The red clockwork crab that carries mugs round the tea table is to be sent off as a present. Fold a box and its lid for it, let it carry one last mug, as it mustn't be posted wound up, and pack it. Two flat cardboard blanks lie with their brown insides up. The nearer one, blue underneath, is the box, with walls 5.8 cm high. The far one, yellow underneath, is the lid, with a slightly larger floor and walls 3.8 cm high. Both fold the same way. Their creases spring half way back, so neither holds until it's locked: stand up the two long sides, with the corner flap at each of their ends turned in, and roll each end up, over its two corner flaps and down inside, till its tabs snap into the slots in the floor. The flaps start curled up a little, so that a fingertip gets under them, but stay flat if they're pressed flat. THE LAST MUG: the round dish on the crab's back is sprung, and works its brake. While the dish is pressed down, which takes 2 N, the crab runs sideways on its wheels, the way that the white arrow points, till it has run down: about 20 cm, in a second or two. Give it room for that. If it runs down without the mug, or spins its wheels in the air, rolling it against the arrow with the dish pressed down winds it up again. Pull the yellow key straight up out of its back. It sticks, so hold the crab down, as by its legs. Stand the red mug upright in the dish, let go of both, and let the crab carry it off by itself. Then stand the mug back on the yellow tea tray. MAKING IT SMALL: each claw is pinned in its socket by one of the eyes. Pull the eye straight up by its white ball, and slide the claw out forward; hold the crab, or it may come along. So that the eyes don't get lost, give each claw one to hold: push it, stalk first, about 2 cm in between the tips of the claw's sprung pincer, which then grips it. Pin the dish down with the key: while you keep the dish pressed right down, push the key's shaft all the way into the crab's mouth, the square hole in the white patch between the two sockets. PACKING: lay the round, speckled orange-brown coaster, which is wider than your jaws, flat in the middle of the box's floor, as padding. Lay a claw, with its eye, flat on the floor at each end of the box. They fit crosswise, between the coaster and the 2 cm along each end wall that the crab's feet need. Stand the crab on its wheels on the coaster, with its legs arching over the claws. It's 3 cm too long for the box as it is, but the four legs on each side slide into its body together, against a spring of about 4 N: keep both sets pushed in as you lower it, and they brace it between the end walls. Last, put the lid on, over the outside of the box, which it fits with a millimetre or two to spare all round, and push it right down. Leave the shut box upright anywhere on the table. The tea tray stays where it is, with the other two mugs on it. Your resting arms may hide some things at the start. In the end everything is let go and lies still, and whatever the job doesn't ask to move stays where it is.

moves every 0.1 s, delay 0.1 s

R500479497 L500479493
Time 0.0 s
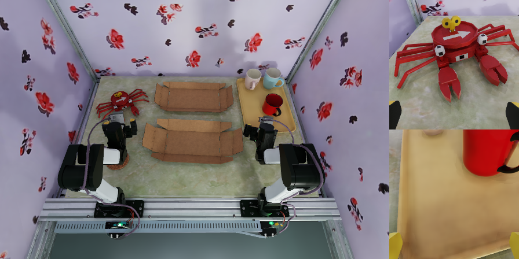C560 R584729387517549585598501480094 L414720388478536590597508521094

R500459494 L500458487
R509443502498498500492 L507443479500503503500
R517438514495496501492 L514440476498506507500
R525463522487494501481 L520467478493509510495
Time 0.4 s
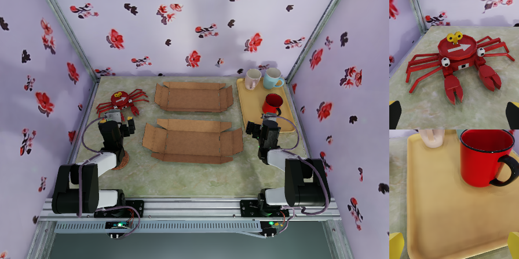C560 R586716387518547586598501479089 L415707384478533592598508520094

R525491522481491501485 L524492479488510513495
R520509519479489501492 L521507481487509514500
R519514521478488502486 L519507482489509515500
R519507523480487502486 L518501483493509515500
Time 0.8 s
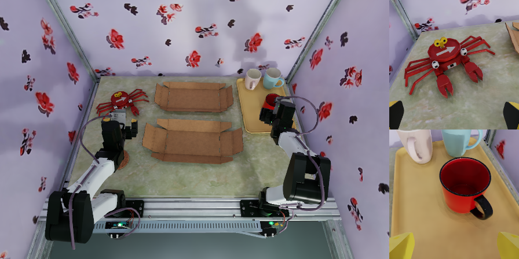C560 R598710397515560578598499482066 L424703377486539591598520506089

R520499525484488502493 L516499484495508514500
R521497525485488502486 L517501484495509514494
R521501524483488502486 L517504483494509515494
R520502522483488503492 L516505482494508515500
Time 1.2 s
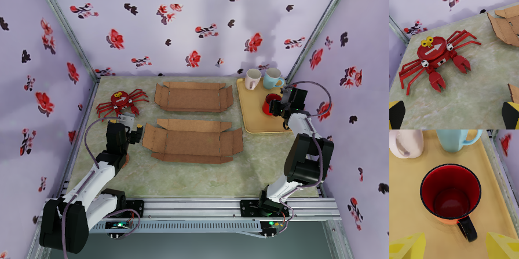C560 R606708406509569572599498489049 L430703374491541591595530495085

R520507522483488503489 L518506481494509516500
R519513520482489504489 L518507479493509517500
R513514514485490504494 L513507482494507515500
R505527506488492504500 L515507481494508516494
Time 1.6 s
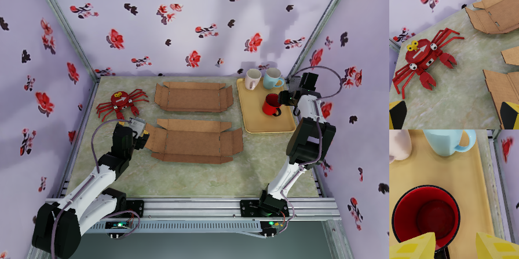C560 R616708418503579561600498497035 L439704369498546589588543480084

R497536500491494503500 L517506480494509517494
R495529500495496503500 L523505477494512519493
R496519500497497503500 L523503477494512520500
R496510501499497502500 L521500478494511520495
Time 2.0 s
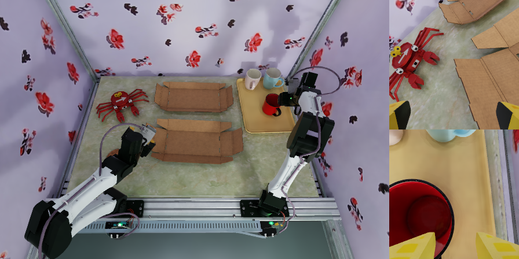C560 R617716417500583555600499500035 L448709362503553585575554463075

R496505503500497502500 L521496480495511520500
R497505503500497502500 L522494482496511520495
R497505502500498502500 L522497482495511520500
R497505503 L522499481495511520495
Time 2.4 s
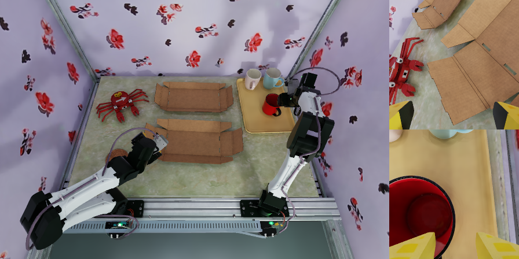C560 R616716417500583555600499500035 L457710356507559581560562450070

R497505502 L521499482495511520500
R497505502 L521498482495511520500
R497505502 L521498482496511520500
R497505502 L522498481496512520494
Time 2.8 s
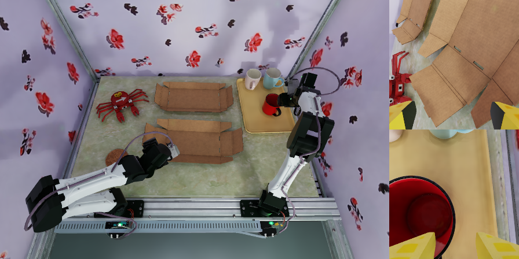C560 R616716417500583555600499500035 L467712349508566575538567437067

R497505503 L522498481496512520494
R497505502 L522499482496512521494
R498504502 L522500482496512521500
R499502502 L516508488497510518500
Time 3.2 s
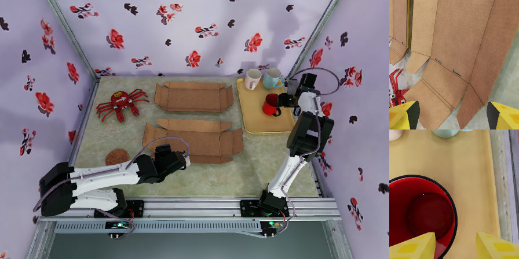C560 R616717417499584555600501501035 L477714342508572569515567428059

R499501502 L509514493498508515500
R499501502 L504516498499505512500
R499501502 L503509499500504508500
R499501502 L503508502501503505500
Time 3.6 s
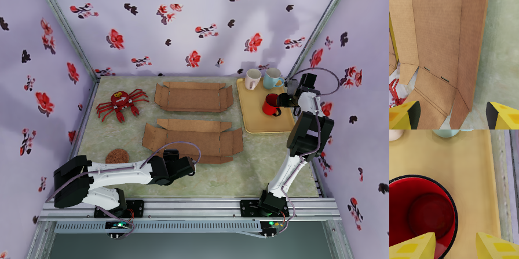C560 R616717417499583555600501501035 L481720340503576565500565424059

R499501502 L503507504501502502500
R499501502 L502510504
L499512504
R500499502 L497513503
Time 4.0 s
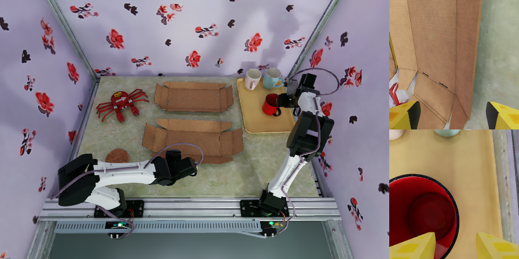C560 R616718417498584555600501502035 L483722340504576565498565424059

R500498502 L496512503
R501498502 L496512504
R501498501 L495512504
R501498502 L495509503
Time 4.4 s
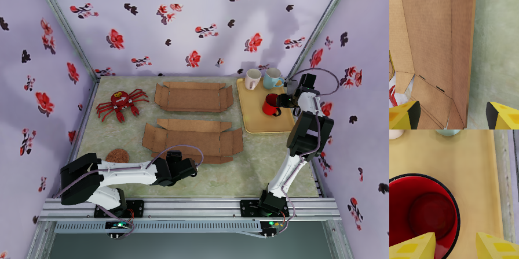C560 R615718417498584555600502502035 L483724341504575566497566425059

R501497502 L495507502
R501497502 L496505501
R501497501 L495505501
R501497502 L494505501500499503500
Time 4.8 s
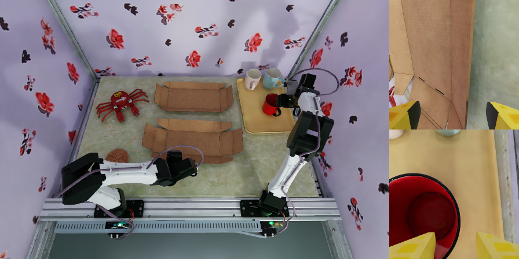C560 R615718417498584555600502502035 L483725341505575566498566425059

R501497502 L494505501500499503500
R501497501 L494505501500499503500
R501497501 L493505501500499503500
R501497502 L493504500499499503500
R501497501 L493504500499499503500
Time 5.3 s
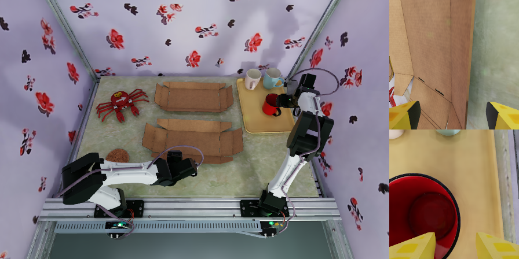C560 R615718417497584555600502502035 L484725341505575566498566425059

R501497501 L493504500499499503500
R501497501 L493504500499499503500
R501497502 L493504500499499503500
R501497501 L493504500499499503500
R501497501 L493504500500499503500
R501497501 L494504500500500503500
R501497501 L495503500500500503500
R501497502 L496502500
R501497501 L497501501
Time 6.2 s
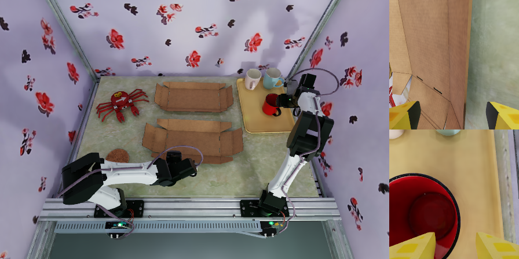C560 R615718417497584555600502502035 L483726341504575566497566425059

R501497501 L497501501
R500502505 L497505505
R500507508 L497509509
R500510511 L498511511
R501511511 L502510511
R501507511 L505507509
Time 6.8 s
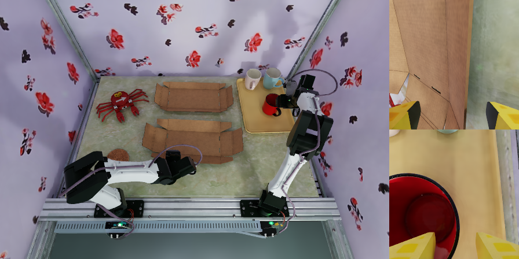C560 R616721419497584555600502502035 L481729344500575566496566425059

R500505507 L506504506
R499506506 L505504505
R499508506 L504505506
R499510507 L503507507
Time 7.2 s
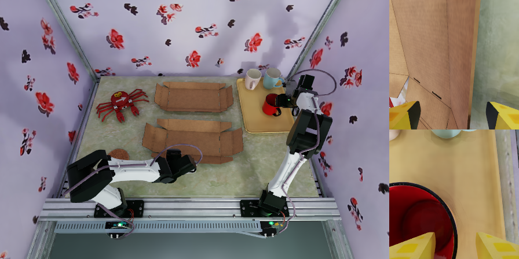C560 R616722421497583556600502503035 L481730346501575566496566425059

R499510507 L503508507
R499509505499501499491 L504505504500501499491
R500508502498501499491 L504502502500501499491
R501506500498502499482 L504500501500501498482
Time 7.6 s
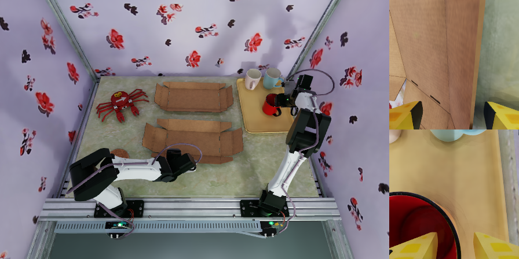C560 R615723423496582557600502504027 L481732347501575566496566425050

R502506499498502499483 L504500501500501498482
R502506499498502499486 L504500501500501499482
R502506498497502499490 L503500501500501499482
R502506497497502499492 L502500501500501499482
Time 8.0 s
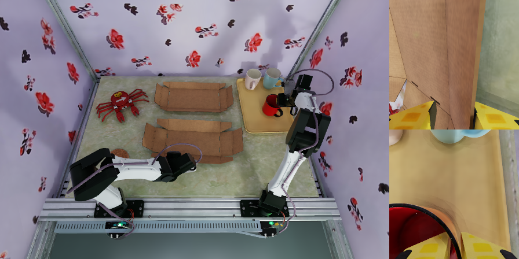C560 R615723423496582557600502504009 L482732347501575566496566425023

R502506498497502499495 L502500501500501499485
R502507497497502499495 L502500501500501499488
R502506498497502499492 L503500501500500499492
R502506498497502499492 L502501500
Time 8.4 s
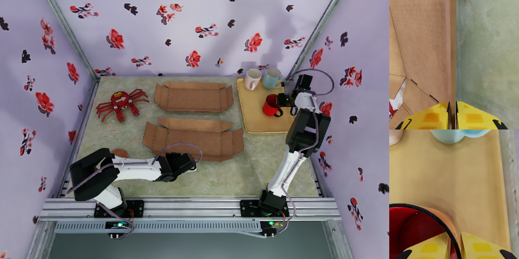C560 R615723423496582557600502504009 L482731349501573568497568427003

R502506498497502499492 L501504496496501500500
R502507497497502499492 L501504496496501500500
R502507497497502499492 L501504496496501500500
R502506498497502499492 L501504496496501500498
R502506498497502499492 L501504496496501500498
R502506498497502499492 L501504496496501500498
R502506498497502499492 L501504496496501500498
R502506497497502499492 L501504496497501500498
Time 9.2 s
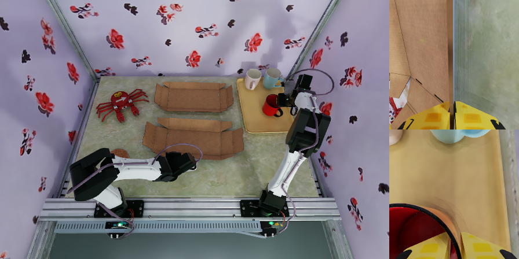C560 R615723423496582557600502504009 L482731349501573568497568427003

R502506497498502499492 L502504496497501499498
R502506497498502499492 L502504496497501499498
R501506497 L502504496497501499498
R501506497 L502504496497501499498
R501506497 L502504496497501499498
R501506497 L502504496497501499498
R501506497 L502503497497501499498
R501506498 L502503497497501499498
R501506498 L502503497497501499498
R501491497 L502500498492501500498
R501476497 L502497500487501500498
R501466497 L502496500485501500498
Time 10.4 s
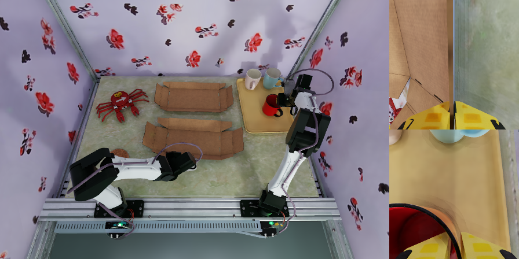C560 R616723423497583556600501503009 L482731349501575566497566425003

R492454497500499501492 L501496495483501500498
R482444499503496501492 L501497490483501501498
R479445499504495501492 L502497488485501501498
R466451496504492501492 L501498486485500501498
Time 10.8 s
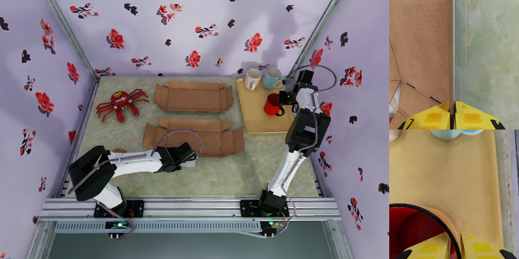C560 R614718422498586551600501503009 L483730348502586551498551414003

R458455494506490501492 L499498485485499502498
R454455492507488500492 L498499485485498502498
R451453490509487500492 L497499484484497502498
R451453490510487501492 L496499483484497502498
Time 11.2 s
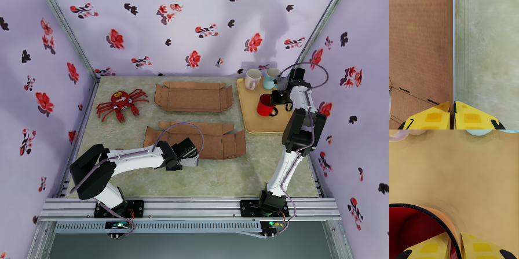C560 R602718420493588547599502512009 L484729345503592538498538408003

R454455490510487501492 L495500482484497502498
R453457492510487501492 L495500481484497503498
R451457493510486502492 L494500481483497503498
R452458494511487502492 L494500481483497504498
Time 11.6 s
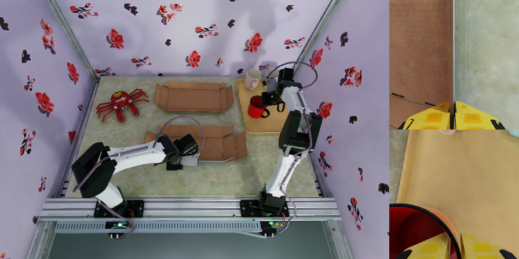C560 R590717417488588545598502522009 L484728342503596526500526403003

R451457493511486503492 L494500480483497504498
R451457492511486503492 L493500479483498504498
R453457494512487503492 L493499480483498504498
R451457493511487504492 L492500485488498504498
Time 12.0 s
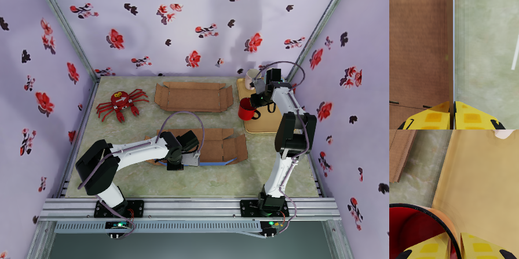C560 R576716414483589543594502533009 L485728338503599511502511401003

R450458493511486504492 L492500490492499504498
R451458494511487504492 L493500493496500504498
R451458493511487505492 L493500496498500504498
R451459491511487505492 L493501497499500504498
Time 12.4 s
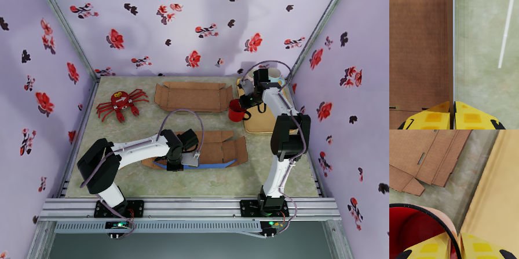C560 R562715412478589541590502544009 L485728335503600502503502400003

R453459491510487505492 L493501499500500504498
R452459491510487506492 L493501499500500504498
R452458492510487506492 L493501499500500504498
R455458493510488506492 L493501499500500504498
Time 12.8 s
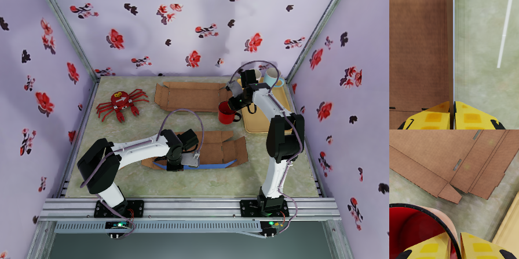C560 R549715409474589538584502554009 L485728335503600502503502400003

R466458496510490506492 L493501499500500504498
R471457498510492507492 L493501499500500504498
R474457500510493507492 L493501499500500504498
R474457501510493507492 L494500501501500504498
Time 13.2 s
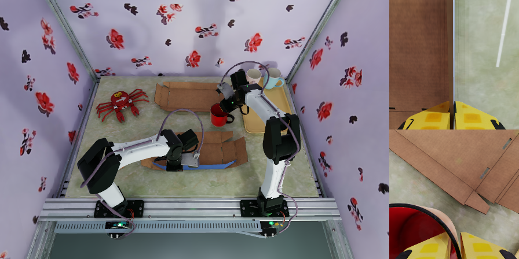C560 R539715406471589536580502560009 L484728334502600501503501400003

R473457501510492507492 L497500502502500502498
R476458501509493507492 L499499504503500501498
R479460502508494507492 L500499505503500501498
R481463501508494507492 L500499505503500501498
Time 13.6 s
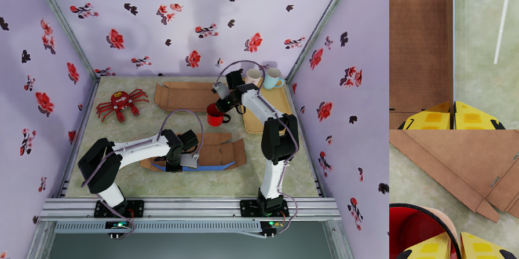C560 R534713406469588537577501564009 L483728333500600499503499400003

R481465500507494506492 L500499505503500501498
R481468498506494506492 L500499505503500501498
R482468499506494506492 L500499505503500501498
R486469500506495506492 L500499505503500500498
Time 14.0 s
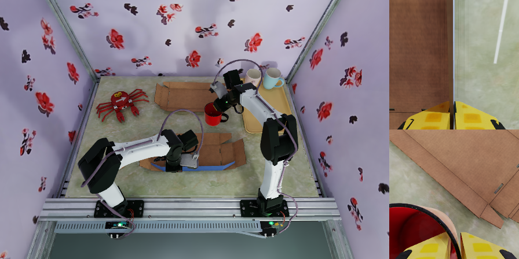C560 R531712406467587537576500566009 L483728333500600499503499400003

R489470501505496506492 L500499505503500500498
R490470501505496506492 L500499505503500501498
R491470501505496506492 L500499505503500500498
R491472501505496506492 L500499505503500500498
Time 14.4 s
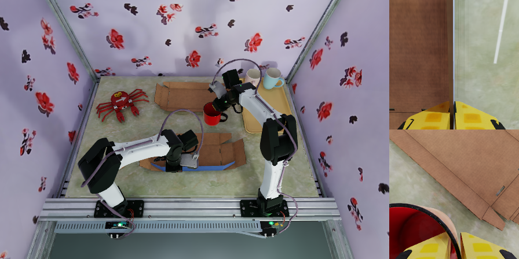C560 R530711406467587537575500566009 L483728333500600499503499400003

R491473500505496506492 L500499505503500501498
R491473500505496506492 L500499505503500500498
R491473500505496506492 L500499505503500500498
R491473500505496506492 L500499505503500500498
R491473500505496506492 L500499505503500500498
R491473500505497506492 L500499505503500500498
R493475500504498505492 L500499505503500500498
R495479499504498504492 L500499505503500500498
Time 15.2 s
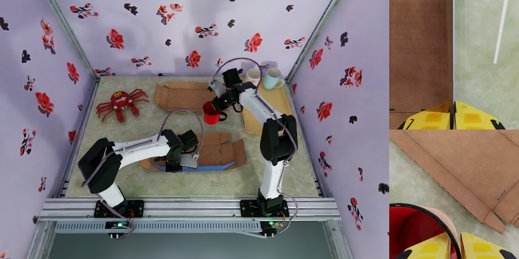C560 R529709406464586538574501567009 L483728333500600499503499400003

R497482498503499503492 L500499505503500500498
R498483498503499502492 L501499504
R498483498503499502492 L501499504
R498483498503499502492 L501499503
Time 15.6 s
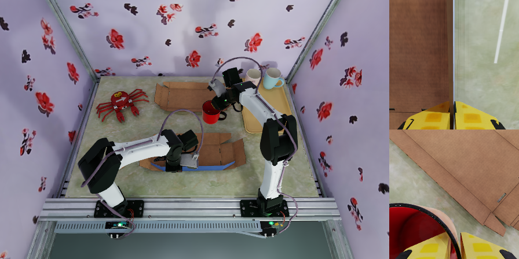C560 R529709406463585538573502568009 L483728334499600500504500400003

R498483499503499502492 L502499503
R498483499503499502492 L502499502
R498483499503499502492 L502499502
R498484499503499502492 L502499502
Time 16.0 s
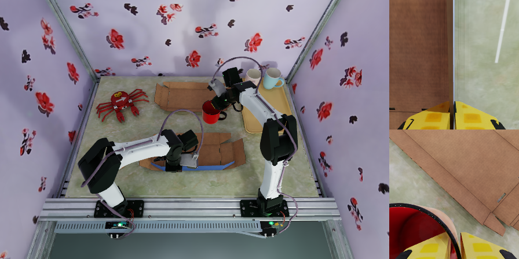C560 R529708406463585538573501568009 L483728334499600500504500400003

R498485498503500502492 L502499502
R498485498503500502492 L502499502
R498485498503500502492 L502499502
R498485498503500502492 L502499502
R498485498503500502492 L502499502
R498485498503499502492 L502499502
R498486499503500502492 L502499502
R499486499503500502492 L502499501
R499486499503500502492 L502499501
R499486499503500502492 L502499501
R499486499503500502492 L502499501
R499486499503500502492 L502499501
R499488499502500502492 L502499501
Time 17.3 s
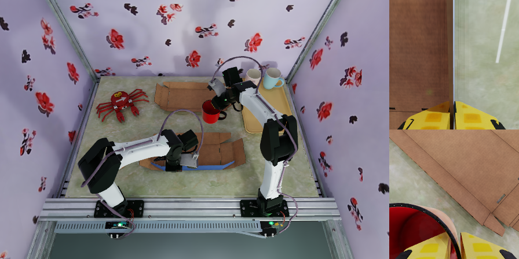C560 R528707406463585538573501568009 L483728334499600501504501400003

R499492499 L502499501
R499498500 L502499500
L502499500
hold
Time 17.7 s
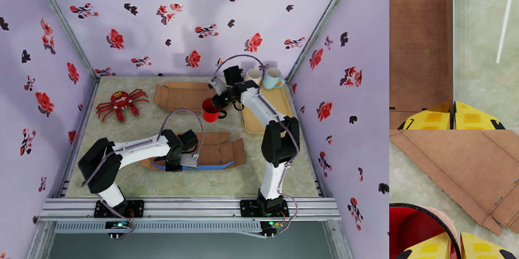C560 R528704406462583540573501569009 L483728334499600501504501400003

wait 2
L501502500500500500508
L500505500
L500508500
L500511499
L498514498
R500502500 L497515497
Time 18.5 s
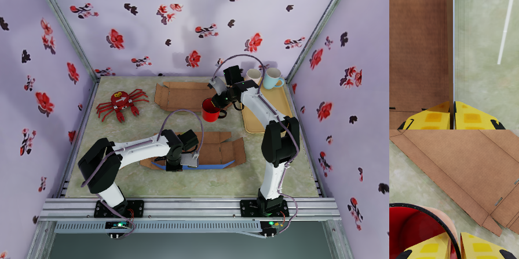C560 R528704406462583540573501569009 L483728335500600502504502400003

R500503500 L497514497
R500503500 L497514497
R500502500 L497514497498501502500
R500502500 L497514497
R500502500 L497514497
R500503500 L497514497
R500503500 L497514497
R500502500 L497514497
R500502500 L497514497
R500502500 L497514497
R500502500 L497514497
R500502500 L497514497
R500502500 L497514497
R486505505 L497514497
R472507509 L497514497
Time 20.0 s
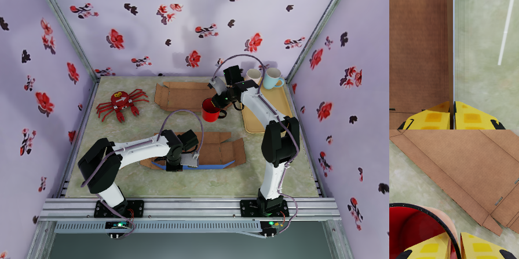C560 R528704406462583540573501568009 L483729335500600503504503400003

R469509511 L497514497
R478525509 L497514497
R493540507498502497492 L497514497
R502537509499503496492 L497514497
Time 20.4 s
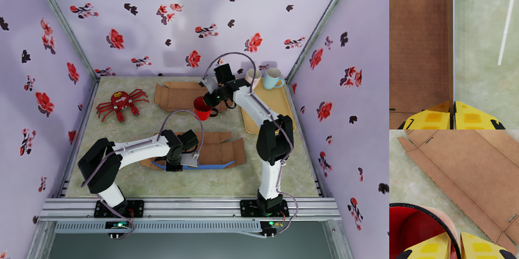C560 R517702406458582539570503571009 L483729335500600503504503400003

R505541509500503496492 L497514497
R506540511501504497492 L497514497
R506540510501504497492 L497514497
R506534510501503497492 L497514497
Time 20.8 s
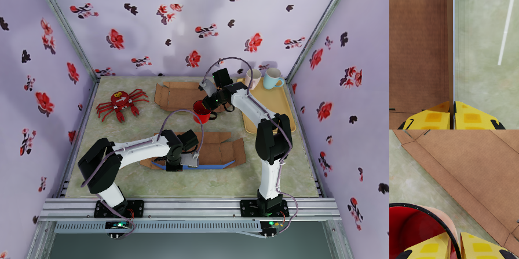C560 R517709406458583538571504571009 L483729335500600503504503400003

R506530511502503497492 L497514497
R506529510502503497492 L497514497
R506530509501503497492 L497514497
R507531508501503496492 L497514496498501502500
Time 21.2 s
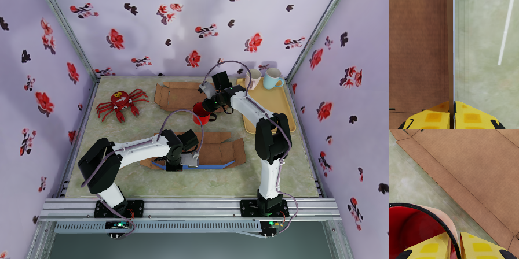C560 R517713407458582538571503570009 L483729335500600503504503400003

R507531508501503496492 L497514497
R507531508500503496492 L497514497
R507530507500503497492 L497514497498501502500
R507527507500503497492 L497514497
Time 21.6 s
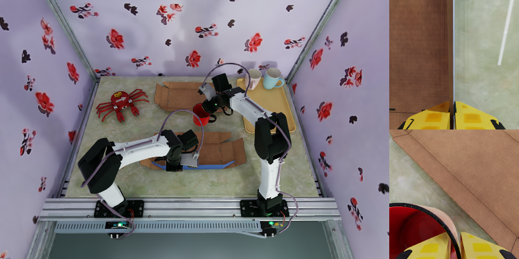C560 R517715407458582539571503570009 L483729335500600503504503400003

R507525506500503497492 L497514497
R507522507500503497492 L497514497
R507522507500503497492 L497514497
R507522506500502496492 L497514497
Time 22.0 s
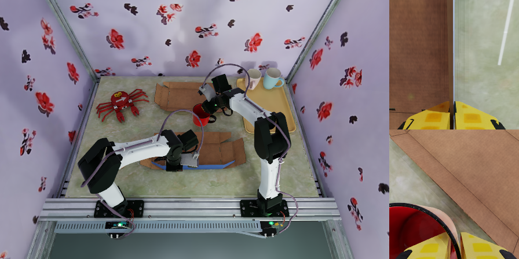C560 R517716407458582539571503570009 L483729335500600503504503400003

R507522506500502496492 L497514497
R507522506500502496492 L497514497
R507522506500502496492 L497514497
R507522506500502496492 L497514497
R507520505500502497492 L497514497
R506513502 L497514497
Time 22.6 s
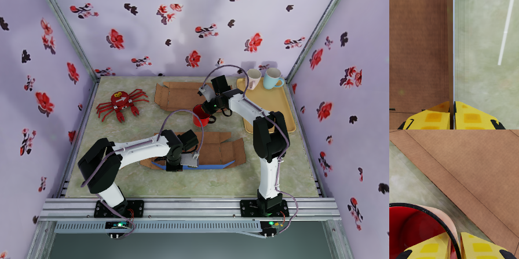C560 R517721408460583538572502569009 L483729335500600503504503400003

R503504502 L497514497
R501498503 L496514497
R501497503 L497514497
R502498502 L497514497
